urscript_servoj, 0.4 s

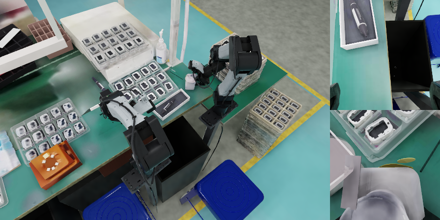R joints -37 78 28 -38 -45 -82, 212 -242 46, 45 55 -71, 73 -68 -6, 39. L joints -5 67 43 -68 37 94, 146 115 119, -9 -60 -79, -99 14 0, 98. Camera -261 352 912, 41 -35 -84, -65 -76 0
servoj([-0.6472, 1.3599, 0.4867, -0.6552, -0.7798, -1.4288]) # right
rq_move(153) # right
servoj([-0.0864, 1.1734, 0.7459, -1.1906, 0.6533, 1.6413]) # left
rq_move(2) # left

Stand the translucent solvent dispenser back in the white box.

servoj([-0.5307, 1.2540, 0.6730, -0.9898, -0.7746, -1.5719]) # right
rq_move(255) # right
rq_move(0) # left
